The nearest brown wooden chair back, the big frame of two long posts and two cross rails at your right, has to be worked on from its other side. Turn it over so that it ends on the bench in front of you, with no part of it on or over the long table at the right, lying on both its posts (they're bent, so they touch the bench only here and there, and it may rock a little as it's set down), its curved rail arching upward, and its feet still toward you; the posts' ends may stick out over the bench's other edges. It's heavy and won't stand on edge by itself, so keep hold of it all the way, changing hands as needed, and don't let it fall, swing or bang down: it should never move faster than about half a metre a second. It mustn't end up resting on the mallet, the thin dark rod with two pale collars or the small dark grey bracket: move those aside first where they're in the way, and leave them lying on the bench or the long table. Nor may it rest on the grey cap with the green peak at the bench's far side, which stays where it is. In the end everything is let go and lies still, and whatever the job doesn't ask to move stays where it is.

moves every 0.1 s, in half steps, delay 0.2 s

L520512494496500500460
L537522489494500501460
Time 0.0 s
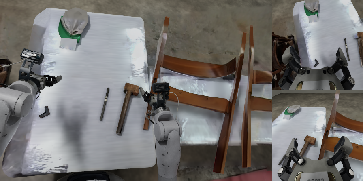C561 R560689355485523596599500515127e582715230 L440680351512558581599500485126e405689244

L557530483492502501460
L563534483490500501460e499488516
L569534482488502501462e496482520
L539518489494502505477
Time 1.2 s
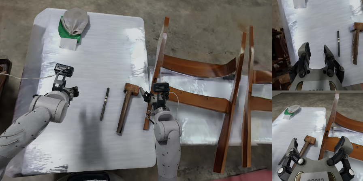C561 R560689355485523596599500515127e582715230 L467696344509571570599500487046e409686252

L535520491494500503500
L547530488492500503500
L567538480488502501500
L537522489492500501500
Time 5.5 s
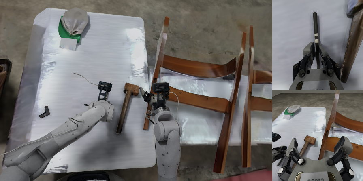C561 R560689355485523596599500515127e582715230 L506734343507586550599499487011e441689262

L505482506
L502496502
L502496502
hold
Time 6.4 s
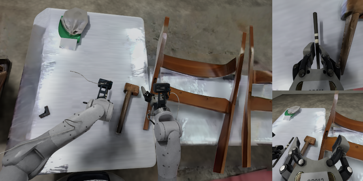C561 R562688355486521597599503514104e581715228 L504727342509585551599500483011e438688262

R549504488508512521483 L475500438500522500490
R553504487510514523494 L475506438500522500490
R563500485512516527500 L472514434500526500490e423492471
R545506488506510518500 L480512456500516500490e441484487
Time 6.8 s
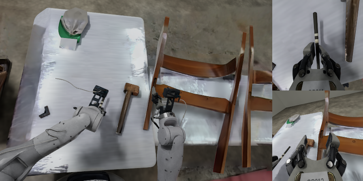C561 R571688353491511599598518507066e578717221 L499727330517585549594500467011e425691256

R547504488508512519500 L483518471500512502490
R559500485515516529500 L490524473500512500490
R571508482513518531500 L490540477498506500490
R573508482513518531500 L497542486
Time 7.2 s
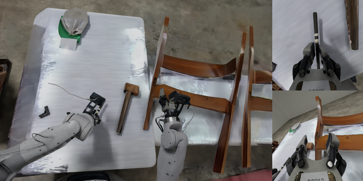C561 R581687350499502600594534500066e573718217 L495730322523585547590500456011e415690252

R573504482515518531500 L499526494498502500534e492496499
R573506482513518531500 L500512496498500500534e491490507
R573506482513518531500 L498502500502500502527
R573504482515518531500 L498504498500500502508
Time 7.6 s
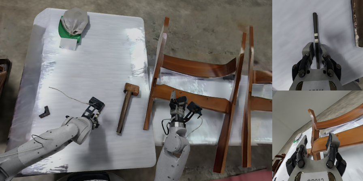C561 R595687347512493599583555494066e566719214 L494736320525585546589499454027e413691249

R571502484515518531500 L495476492
R567502484515516529500 L493450489
R543502490510510519500 L497456494
R530502493505506512500 L498464496e483474517
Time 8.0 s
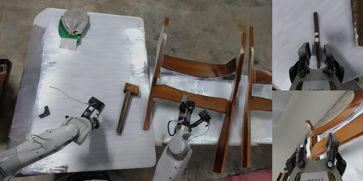C561 R609688343526486596568573492066e560719215 L493733319524586546589500454044e412689251

R524500494505506512500 L495466492e482470522
R524500494505506510500 L496464496
R520500496503506508500 L499472494
R518500496503504506500 L500478496
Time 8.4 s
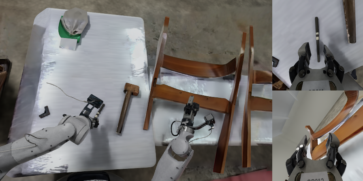C561 R615688342532485594560580492066e558719217 L493725318524585546589500454044e409684254

R512500497503502506500 L500482498e489476515
R512502497503504506500 L498486498e487474515
R510500497503504506500 L496486498
R510500497 L498486496
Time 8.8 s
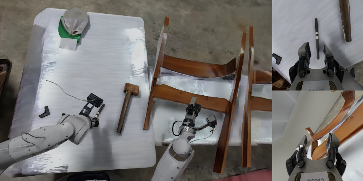C561 R618688341535485592556582492066e557719218 L493720317524585546589499454044e408681256

R512500497502502504500 L499486494
R508500499 L500492496
R504502500 Le491482509
Le491484507
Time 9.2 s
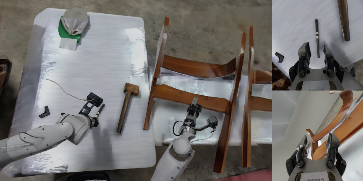C561 R619688341537484592554584493066e556719218 L493718317524585546589500454044e407679257

hold
hold
hold
R529500491507508513500 L519500510498496496521
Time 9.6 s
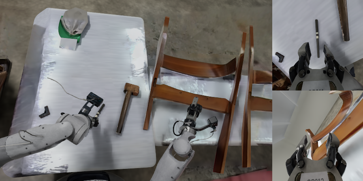C561 R620688341537484592554584493066e556719219 L492717317524585546589500454044e406677259

R557500485512514527500 L540500523495492492521
R559500485512514527500 L555496533495490490512
R551498488510512521500 L560494539495488490500
R545502490510512519500 L562494541495486490500
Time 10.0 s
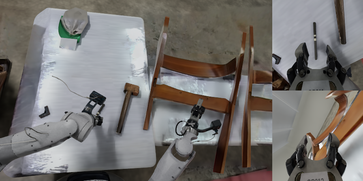C561 R626688339544484588543590495066e554718221 L498717319525585545590496457063e411678261

R530500493507508513500 L540496527497490492500
R528502494505508514500 L540496527497492492500
R539500491508510517500e505498514 L551498536495488490500e554494523
R545500488510510519500e507498515 L564496539493486491500e566494524
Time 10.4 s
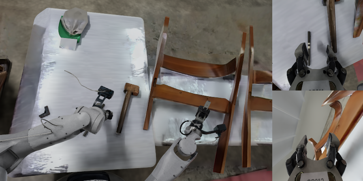C561 R634688337552485584531595498066e552717225 L508717326527585545593490464064e422679266

R528498494505506512500 L538496527496492496500
R532498493507508513500 L539500529497492494500
R539498491510510517500 L545506538497490492500
R541502488508510519500 L551508534495490490500
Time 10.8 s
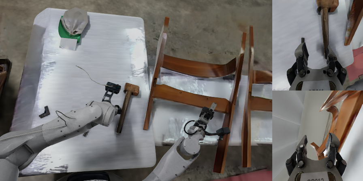C561 R642688335559487580519598502066e553717229 L519716332529585544594483471064e433679269

R528500494505506514500 L532504523495492494500
R524498494505506510500 L522510518498496496500
R524500494505506510500e509500507 L520514520498496498500
R522500494505506510500e510500505 L519518516e535510491
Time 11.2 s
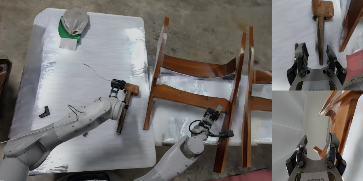C561 R648688333565490576508599506066e553716233 L527717338530584544595478477064e442679270

R516500497505504506500 L517514515498498498500e531512489
R512498499503502506500 L513514507
R512498497503504506500 L507512509
R512496497502504504500 L509508509500498498500
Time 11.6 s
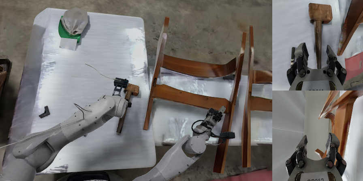C561 R652688332568492573502600509066e553716234 L530720341530585544595477478064e448680269

R512498497502502504500 L511508509
R512500497503502506500 L511510507
R510500497 L506508505498498498500
R504498500 L502502502
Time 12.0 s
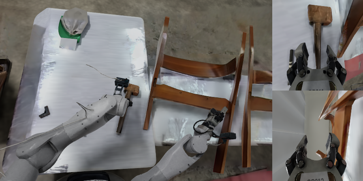C561 R654688332570493571499599511066e554715236 L532722343531584544595476479064e451680269

L502500500
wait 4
L507522513
L514542525
L516552525
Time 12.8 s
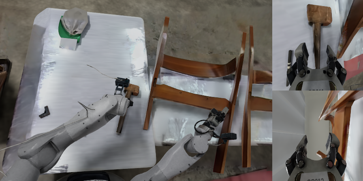C561 R655688332570493571498599512066e554715237 L533723344531584544595475480064e453680268

L514548521
L507530515
L501512508500500500460
L500500504500500500460
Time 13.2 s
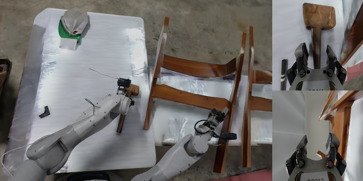C561 R655688332570493571498599512066e554715237 L536732348531584544595475480064e459679267

L500498500500500500460
L500498500500502500467
L502498500500502500468
L502498500500500500468
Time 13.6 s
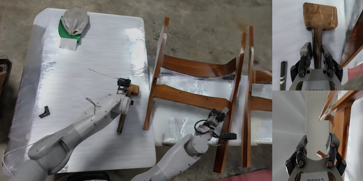C561 R655688332570493571498599512066e554715237 L536733349531584544595475480032e460679267

hold
L500486500
L500474500
L502454504
L503442506
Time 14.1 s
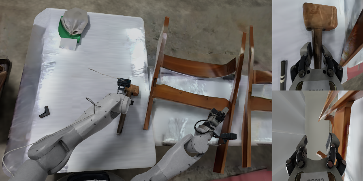C561 R655688332570493571498599512066e554715237 L536732349531585543595475481032e460678268

L503458506
L503482506
L500496502
L498496502
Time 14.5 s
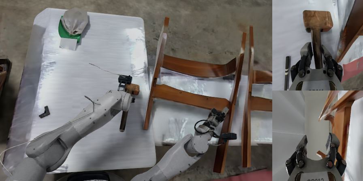C561 R655688332570493571498599512066e554715237 L537725349531585543595475480030e459677270

L500496502
L500496502
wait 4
L479498492502500500490
L456496480504502502490
L441500469504502502490
L441500465506502499490
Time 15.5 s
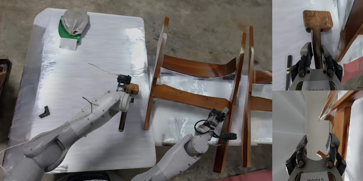C561 R655688332570493571498599512066e554715237 L534723348531584544595476480030e455678269

L439498463
L457500472502502500490
L458500474504502500490e460528473
L447498468504502500490e449530464
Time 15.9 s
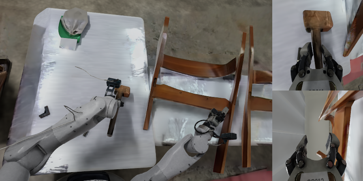C561 R655688332570493571498599512066e554715237 L521723342531583547595477478030e440684266

L437500465504500500490
L456498476
L458498474502500500490
L445496471504500500490
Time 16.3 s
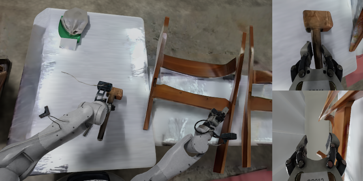C561 R655688332570493571498599512066e554715237 L511722336531581550595479477030e429689260

L433496468506500499490
L454498476e463516461
L456498476e466514461
L445496469504500500490
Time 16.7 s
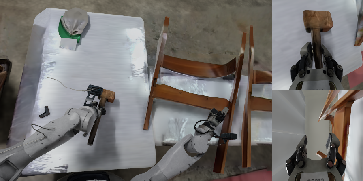C561 R655688332570493571498599512066e554715237 L500722331530579553595480476030e419690253

L433496468
L456498476504502500490
L454498478
L443498471504500500490
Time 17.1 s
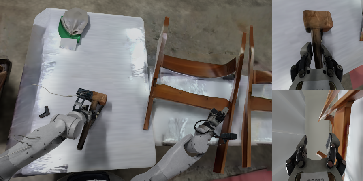C561 R655688332570493571498599512066e554715237 L489721325530578555595481475030e409692245

L431498468506500499490
L456498476
L454508478502500500490e472498450
L445512473504500500490e464494435
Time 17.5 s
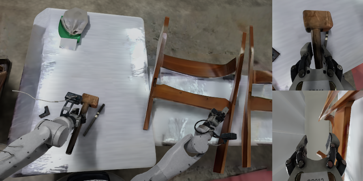C561 R655688332570493571498599512066e554715237 L478721320531576557594481473030e400690235

L452516474
L466528481502500500490
L473538486
L479552488
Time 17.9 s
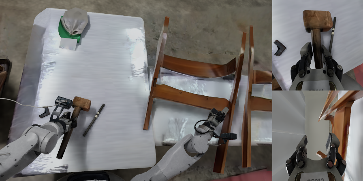C561 R655688332570493571498599512066e554715237 L469723316532574559594482472030e394689225

L490554495
L498534498498498502536
L500516496498500500536
L500504498500500500529
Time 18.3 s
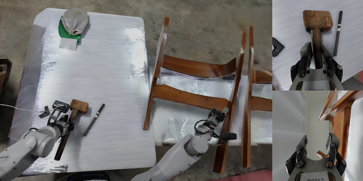C561 R655688332570493571498599512066e554715237 L466731314531574560594482472032e393689220

L498508496498500500510
L498508496
L497508494
L498506496
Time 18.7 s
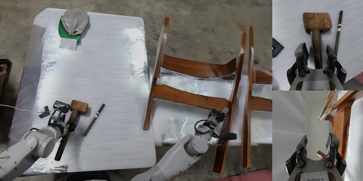C561 R655688332570493571498599512066e554715237 L467731315532573560594483472064e393689220

L498504498
L495476492
L493448485
L493410485
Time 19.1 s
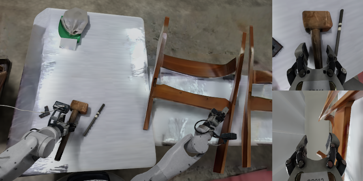C561 R655688332570493571498599512066e554715237 L466731314532574559594482472064e393689220

L493390485
L496422496
L500468502
hold
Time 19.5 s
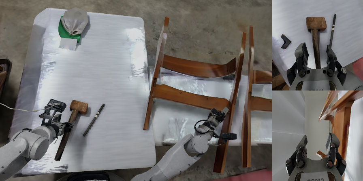C561 R655688332570493571498599512066e554715237 L465716310531575559594482472064e389684221

hold
hold
R500528502 L491486515502498502511
R500554502 L482474530506496503511
R500574500 L474462546510494503507
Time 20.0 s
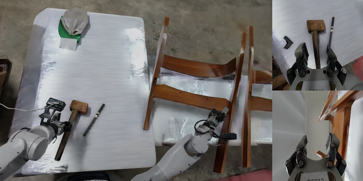C561 R655688332570492571499599512066e554715236 L464714311531574559594483472066e388683222

R500576500 L468458553510494503500
R500570500 L468458553508494505500
R502566502 L468458553508494505500
R502564504 L469456555510494505500
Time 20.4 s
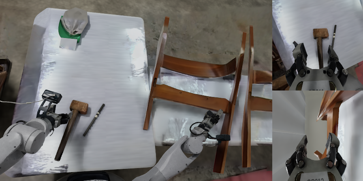C561 R655700332570492571499599512066e553716234 L460707319528571564596486474074e388682226

R504560504 L470460551510494503500
R513542513 L472458551510494503500
R522524522 L471456555510494505500
R522510526 L470456553510494505500
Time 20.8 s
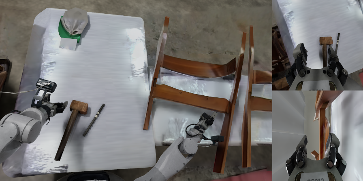C561 R656712334570493571498599512066e555716234 L454699329523568570597491477074e388680231

R525504530 L470458551510494503500
R527500536 L472458551510496503500
R525496534 L474460548508496503500
R514498523 L483474532506496501500
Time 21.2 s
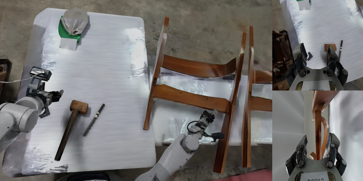C561 R661714339570493571498599511066e560715238 L448691339518564575598495480074e389678236

R510498519 L486480523506496501500
R512498519 L486482523504498504500
R512496519 L488480525504498502500
R509498515 L490484521504498502500
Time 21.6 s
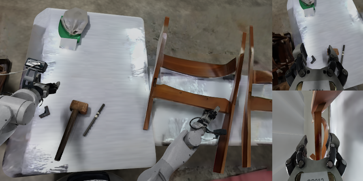C561 R664713344570493571498599511066e564713243 L444685345515561578598498483074e390677239

R507498513 L491488517
R505500510 L493490515
R505498510 L495492512502498502500
R505500510 L495492510
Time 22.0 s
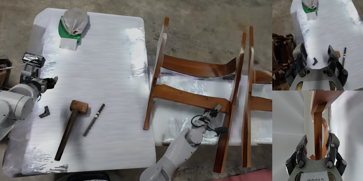C561 R667713346570493571498599511066e567712245 L442682349513559579599499484074e390676241

R505498510 L497492510502500500500
R503498508 L497494510
R501498506500500500460 L499496506
R498500502500500500460 L500496504
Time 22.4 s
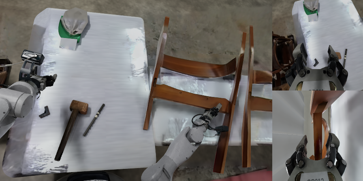C561 R668713348570493571498599511066e569711246 L441681351512559580599500484074e390675243

R498500502500500500460
R498500500500500500467
R500498500502500500476
R500498500500500500476
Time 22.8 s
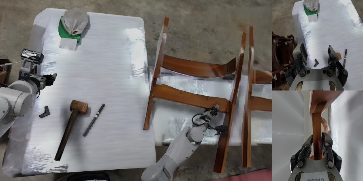C561 R668713348570494571498599511026e569711247 L440680351513558580599500485074e391675243

R500500500500500500476
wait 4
R496492504496500496490 L500494502502498502500
R493482507491500493490 L502486504
R487470513487500487490 L507478507504498504500
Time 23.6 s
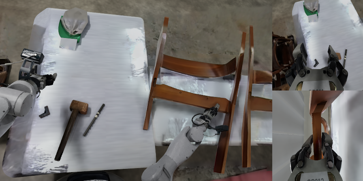C561 R668713349570493571498599511025e569711247 L440680352512558581599500485074e391675243

R485464517484500483490 L507470511505496506500
R480456520484500477490 L509470511504496504500
R474452522486500473490 L507468511506496503500
R474448524488500473490 L505470512504496504500
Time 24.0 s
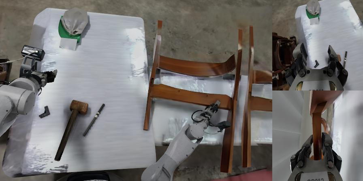C561 R665706351570493571509600502025e569711247 L441675354509556583599503487074e392674246

R476448524488500477490 L507468511504496504500
R476444526486500477490 L507468513505496506500
R474438528486498477490 L507470511505496506500e500472522
R474430528490498479490 L507470511504496504500e498470518
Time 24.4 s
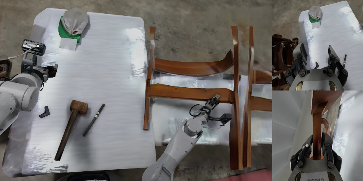C561 R660697356568488572525596491025e570711247 L443668356505553585599506490074e393671251

R471418531492496479490 L505470512505498506500
R474434522497496484490 L503482508
R470426523498496482472 L503484506502498502500
R466422523496496480470 L503480508502496504500
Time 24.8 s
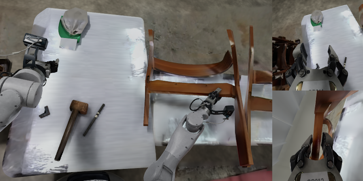C561 R657688361567488573535592482030e572710249 L444662358502550587599509492074e394667255

R466418521498494480469 L505480508e497476512
R463412517500496480466 L505482508504498502500e495474510
R465400515502498476464 L501480508504496504500
R463394513504498476464 L503480508
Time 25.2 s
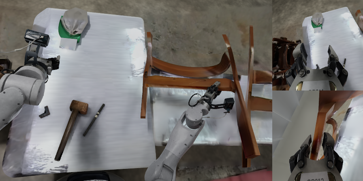C561 R651681365564488576543588478037e572709250 L445658360500549587599511494074e395664257

R459398512506498475463 L505480508502498504500
R455400508506498473490 L503478508504496504500
R454402506506498475490 L505482508
R452406504508498475490 L505480508502498504500e499474510
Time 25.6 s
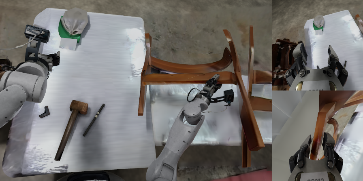C561 R644670369561483577554581476038e573708252 L445654362497546589599513497074e395661260

R448406502508498473490 L503480508504496504500e499472510
R446408501508498473490 L501478508504496504500
R444410497510498473490 L501480508502498504500
R441412495510498473490 L503480508502498504500
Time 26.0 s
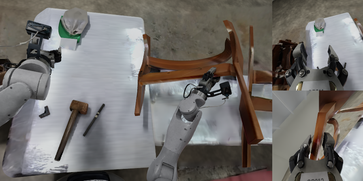C561 R633660372556476579565572476038e574707253 L446649363495544590599515499074e396657262

R439416495510498473490 L503480508502496504500
R437422493510498473490 L505480508504496504500
R433426492508498473490 L505478510
R435430492508498475490 L505482508502498502500e503476508
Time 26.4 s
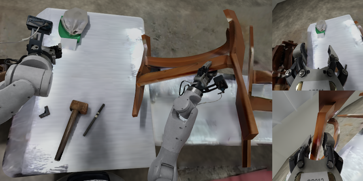C561 R623651373550468580575562477038e574707253 L447645365492542591599517501074e398654264

R431436492510498475490 L503480508502498504500e501472508
R427440490510498475490 L501478508505496506500
R429444488508496475490 L501480508504496504500
R427450488508496475490 L505482508
